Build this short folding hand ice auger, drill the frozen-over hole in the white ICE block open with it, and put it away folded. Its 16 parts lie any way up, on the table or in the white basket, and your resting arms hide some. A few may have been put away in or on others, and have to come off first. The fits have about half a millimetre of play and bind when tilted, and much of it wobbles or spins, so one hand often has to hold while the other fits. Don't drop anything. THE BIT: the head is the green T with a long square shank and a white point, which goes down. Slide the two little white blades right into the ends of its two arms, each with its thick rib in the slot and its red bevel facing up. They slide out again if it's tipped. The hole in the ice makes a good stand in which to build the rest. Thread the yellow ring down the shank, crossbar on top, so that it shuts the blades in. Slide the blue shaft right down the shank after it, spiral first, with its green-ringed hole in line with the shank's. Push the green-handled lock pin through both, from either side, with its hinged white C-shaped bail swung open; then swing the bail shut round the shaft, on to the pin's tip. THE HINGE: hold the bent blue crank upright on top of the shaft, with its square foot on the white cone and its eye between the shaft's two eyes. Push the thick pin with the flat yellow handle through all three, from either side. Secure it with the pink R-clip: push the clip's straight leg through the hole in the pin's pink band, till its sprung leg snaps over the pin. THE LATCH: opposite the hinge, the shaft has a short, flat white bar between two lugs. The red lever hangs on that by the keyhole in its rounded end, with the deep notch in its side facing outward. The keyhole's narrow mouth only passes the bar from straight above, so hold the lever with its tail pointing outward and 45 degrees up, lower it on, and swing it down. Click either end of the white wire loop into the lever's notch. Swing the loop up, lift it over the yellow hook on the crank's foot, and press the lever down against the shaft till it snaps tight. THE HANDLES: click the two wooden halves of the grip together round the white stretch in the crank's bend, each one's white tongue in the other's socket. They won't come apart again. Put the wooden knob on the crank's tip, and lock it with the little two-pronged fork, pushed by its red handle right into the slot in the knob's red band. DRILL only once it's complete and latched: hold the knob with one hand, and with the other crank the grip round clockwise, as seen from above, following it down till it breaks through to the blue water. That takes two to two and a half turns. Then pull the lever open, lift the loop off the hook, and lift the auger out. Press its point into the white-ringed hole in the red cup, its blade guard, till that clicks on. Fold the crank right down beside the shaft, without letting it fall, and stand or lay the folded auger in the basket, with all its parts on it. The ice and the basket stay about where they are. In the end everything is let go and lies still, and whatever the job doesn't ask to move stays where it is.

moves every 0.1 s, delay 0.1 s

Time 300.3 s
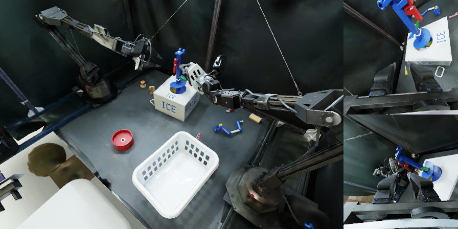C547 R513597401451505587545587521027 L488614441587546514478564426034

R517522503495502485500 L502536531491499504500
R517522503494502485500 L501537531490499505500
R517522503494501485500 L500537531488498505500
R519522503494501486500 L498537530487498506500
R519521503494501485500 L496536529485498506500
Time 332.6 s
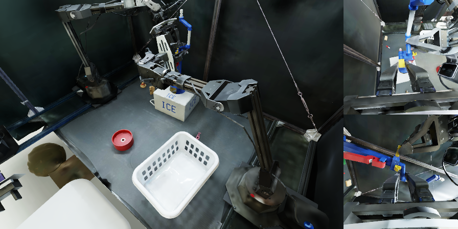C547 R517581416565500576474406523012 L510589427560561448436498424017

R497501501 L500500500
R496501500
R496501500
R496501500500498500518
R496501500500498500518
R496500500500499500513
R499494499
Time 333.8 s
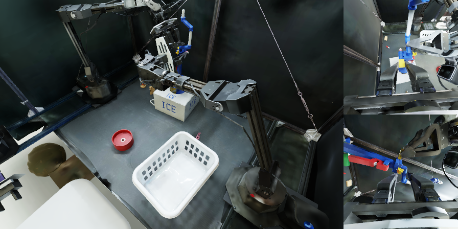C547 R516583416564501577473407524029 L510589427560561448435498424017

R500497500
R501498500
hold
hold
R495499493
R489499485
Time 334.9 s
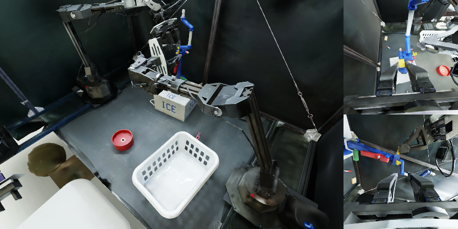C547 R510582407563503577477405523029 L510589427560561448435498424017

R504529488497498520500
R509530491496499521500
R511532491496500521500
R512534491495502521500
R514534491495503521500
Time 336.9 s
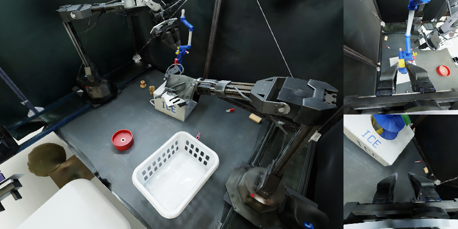C547 R524628381534579551589455511029 L510589427560561448435498424017

R511531477494516515500
R511531476494517514500
R511530476494517514500
R511530476493517513500
R511530476493517512500
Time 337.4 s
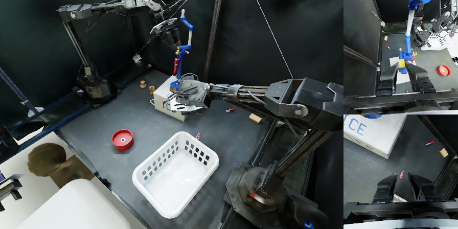C547 R527638372524589539597478490029 L510589427560561448435498424017

R511531477493518512500
R511532477493518512500
R511532479494518511500
R511531481494516508500
R509527485495512506500
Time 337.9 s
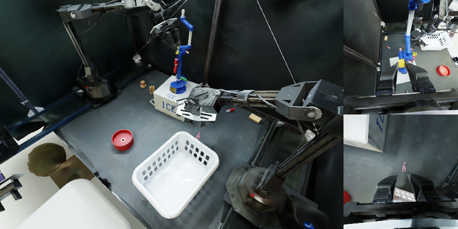C547 R530647364514595529594496466029 L510589427560561448435498424017

R508524489495508503500
R508523493496505501500
R508522495496503500500
R508522495496503499500
R508521495496503499500
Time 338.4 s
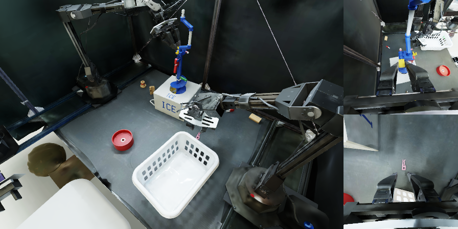C547 R531653362510596526591502459029 L510589427560561448435498424017

R507520495496503499500
R508520495496503499500
R508519494496502498500
R508516494497502498500
R507514493497502498500
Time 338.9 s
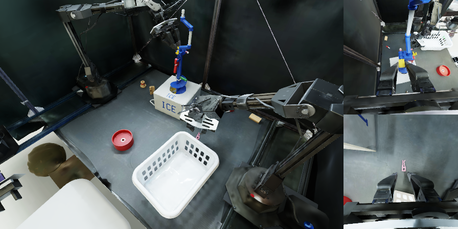C547 R531656362509596525590502457029 L510589427560561448435498424017

R507512494497502498500
R507512494496501497500
R507512494496501497500
R507511494497501498500
R505508495497501499500
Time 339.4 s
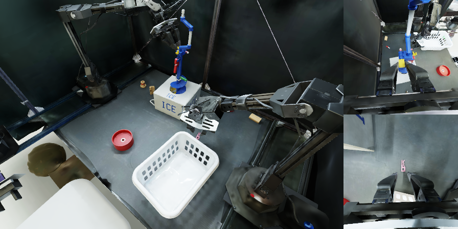C547 R532658362510596525590502456029 L510589427560561448435498424017

R503505498
R502503499
hold
hold
hold
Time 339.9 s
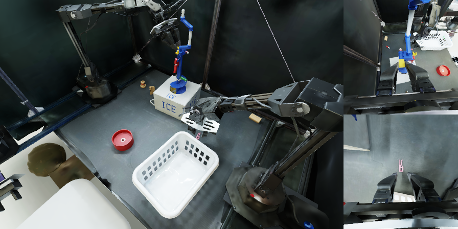C547 R533660361511597522589500455029 L510589427560561448435498424017

hold
R500506502500501500500
R499510504501502501500
R499511506
R500507504
R501506503
R501507502
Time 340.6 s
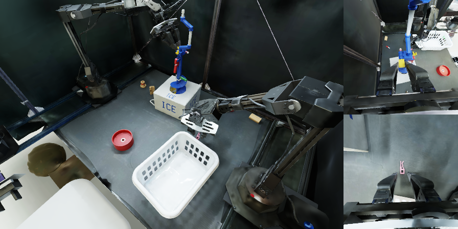C547 R533663362511597522589501455029 L510589427560561448435498424017

R501506502
R501506503
R501507503
R501507502
R501504501
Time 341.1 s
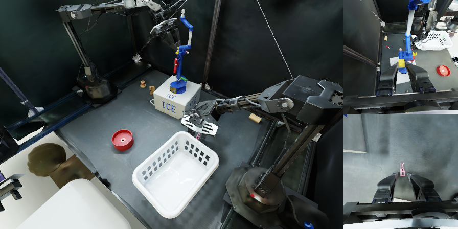C547 R533666363511597523589501455029 L510589427560561448435498424017

hold
hold
hold
R500501500
R500502500
hold
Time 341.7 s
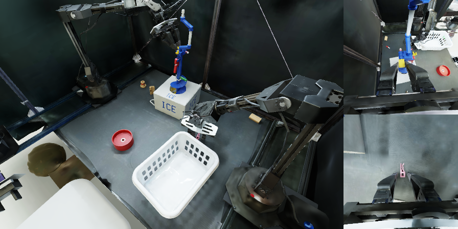C547 R533667363511597523589501454029 L510589427560561448435498424017

hold
hold
hold
hold
hold
hold
R500501500
R500502500
R500502500
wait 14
R500501500500500500471
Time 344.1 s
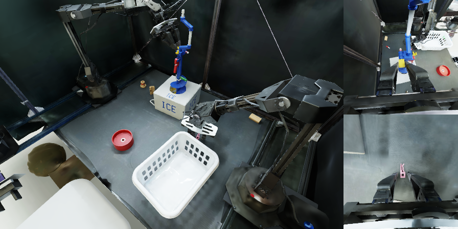C547 R533668363511597523589501454029 L510589427560561448435498424017

R500501500500500500471
R500501499500501500484
R500501499500501500486
R500501499499500500486
R500501499499499500486
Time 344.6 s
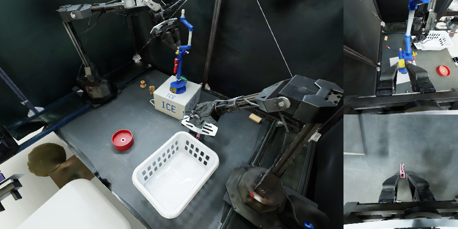C547 R534668363511597523588501453014 L510589427560561448435498424017

hold
hold
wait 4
R499492499
R499483499
R496473502501500502490
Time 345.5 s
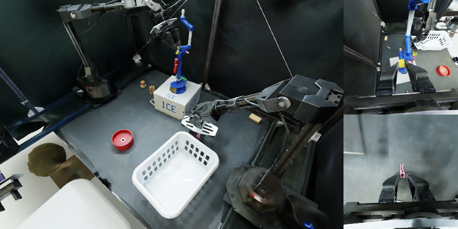C547 R534667363512597522588500453014 L510589427560561448435498424017

R490466507503500504490
R478464513505500511490
R468465516507500516490
R463466520509500520490
R461467522511500521490
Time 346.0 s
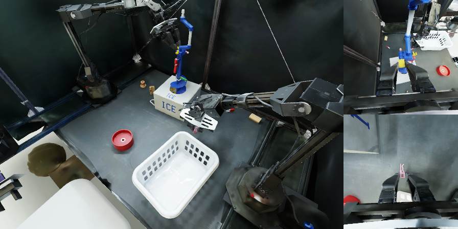C547 R528656365501597526588512453014 L510589427560561448435498424017

R462468523511500521490
R462466524512500521490
R465465525512501521490
R467463526513501521490
R470460527513502521490
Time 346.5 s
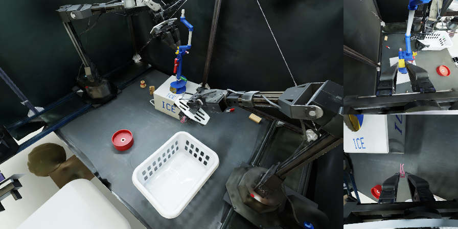C547 R514646373475588539579543455014 L510589427560561448435498424017

R472458527513502521490
R475457527514503520490
R477455527515503520490
R481452527515503520490
R484451527515504520490
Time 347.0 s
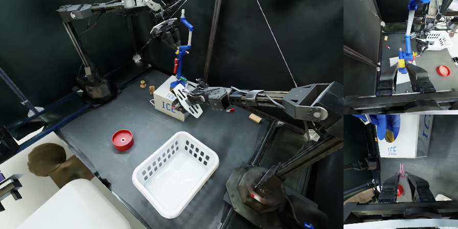C547 R504633383454570555561570461014 L510589427560561448435498424017

R488450527515505520490
R490449526515505519490
R494447526515504518490
R497445526516505519490
R501444525516505519490
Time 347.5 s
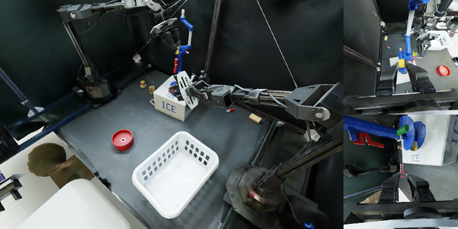C547 R501617393444545569536589471014 L510589427560561448435498424017

R503444524516505519490
R508443524516505518490
R511442524517504518490
R517448525515503516490
R520456526513502513490
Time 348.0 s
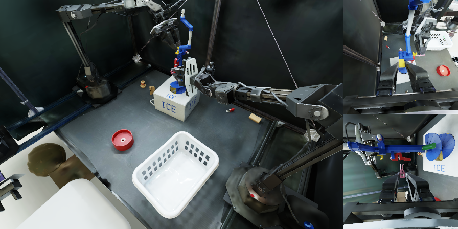C547 R504599403441516580509599487014 L510589427560561448435498424017

R516470521510501507490
R510481514506500502490
R504486508504500501490
R503488508504500500490
R504488509504500501490
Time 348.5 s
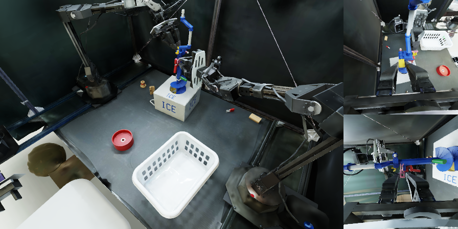C547 R510593409442505581501600494014 L510589427560561448435498424017

R505487509504500501490
R502487506503500501490
R500487503503500501490
R499488503503500500490
R499488502503500500490
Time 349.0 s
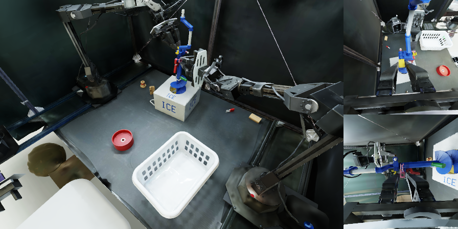C547 R512593411442505581500600494014 L510589427560561448435498424017

R499488502503500500490
R499490501
R500493501
R500495500
R500497500
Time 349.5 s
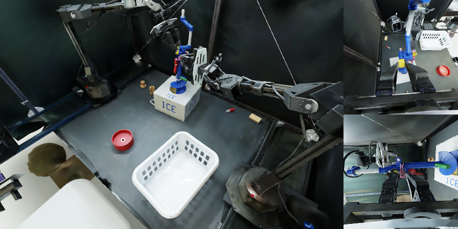C547 R511591412442504582500600496014 L510589427560561448435498424017

R500497500
R501498500
hold
hold
hold
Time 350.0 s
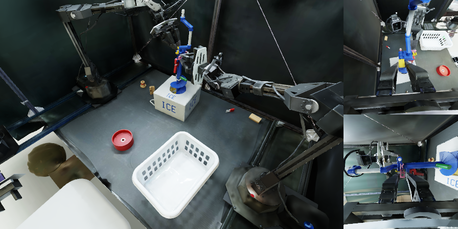C547 R511590412442503581500600496014 L510589427560561448435498424017

hold
hold
R502499501499497501490
R504498502499495501490
R504498502500496500490
R502500501
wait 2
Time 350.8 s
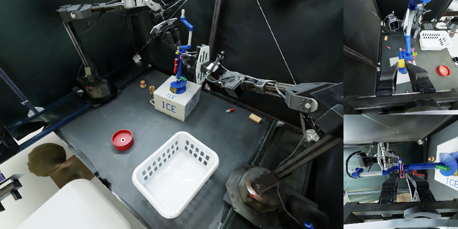C547 R513589412439503579499600495014 L510589427560561448435498424017

hold
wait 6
R499501500
R498502500
R497503499
R497502499
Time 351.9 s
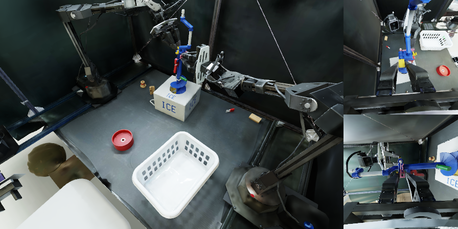C547 R513589413439503579499600495014 L510589427560561448435498424017

R497502499
R497502498
R497501498
R497501498
R498501498
hold
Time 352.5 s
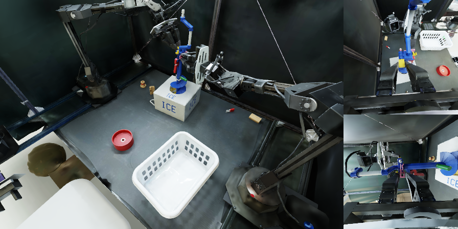C547 R512590412439503579499600495014 L510589427560561448435498424017

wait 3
R500501500
R501499500
hold
R502498501
R503498501
R503497502
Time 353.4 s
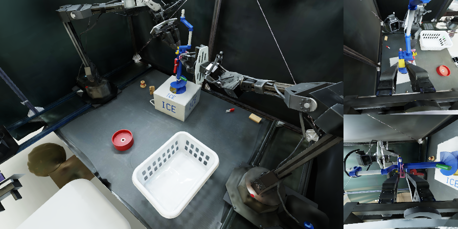C547 R512590412438503578500600496014 L510589427560561448435498424017

R504497502
R503497502
R504497503
R504497503
R504497504
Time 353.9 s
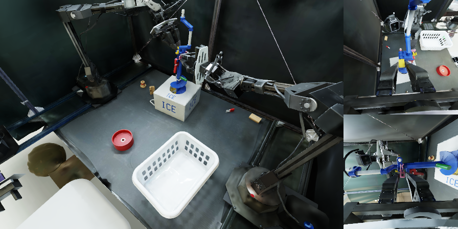C547 R512590412438504578500600495014 L510589427560561448435498424017

R503497504
R502499503
R502500503
R502500503
R502501503
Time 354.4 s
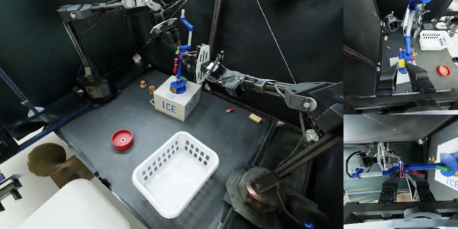C547 R513589413438503579499600495014 L510589427560561448435498424017

R501500503
R501501502
hold
hold
R501501502
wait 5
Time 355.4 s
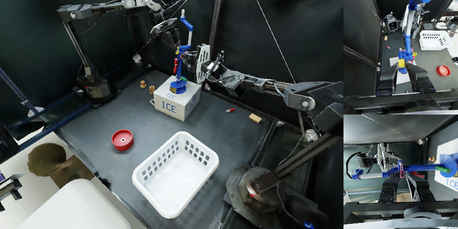C547 R514589414438503579499600495014 L510589427560561448436498424017

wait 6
R501500501
R503500504
R504500506
R505500506
R505500505 L499501498
R506500505 L499500496
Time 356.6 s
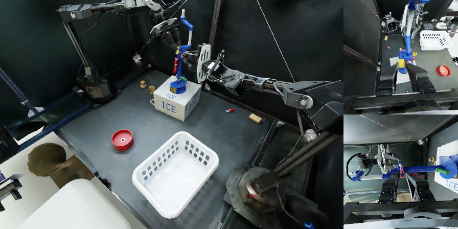C547 R514589415438503578499600495014 L510589427560561448436498423017

R507499506 L499500495
R508500506 L498501493
R507500505 L497500492
R507499505 L497501492
R506500504 L497500492
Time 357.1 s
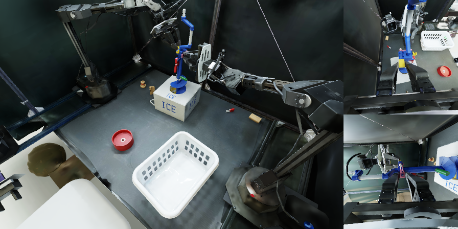C547 R515590416437503577500600496014 L510589428561561449437499423017

R507499504 L497501492
R507499504 L498500492
R507499504 L498500492
R506499504 L498500492
R502500501 L499501497
R502500501 L499501497
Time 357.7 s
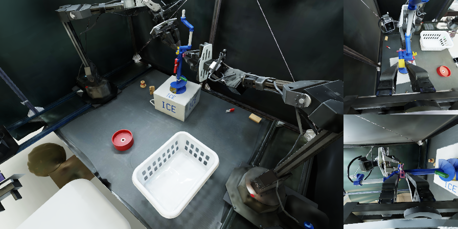C547 R516589416438503578500600496014 L510589426561561449436498423017

R502500501 L499500497
R502500501 L499500497
L499500497
L499500497
hold
R498500499 L500500500
R496500497 L501500502
R494500496 L501500503
R495500496 L502501504
R496500496 L502500503
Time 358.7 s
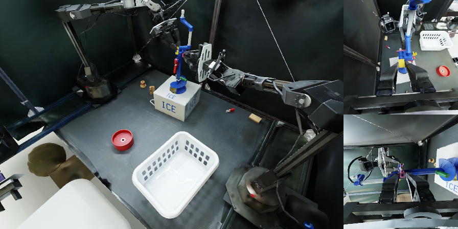C547 R515589416439503579499600495014 L510589426560561448436498423017

R497500496 L503500503
R497500496 L503501503
R497500496 L503500503
R497500496 L503501503
R497501497 L503500503
R497501497 L503500503
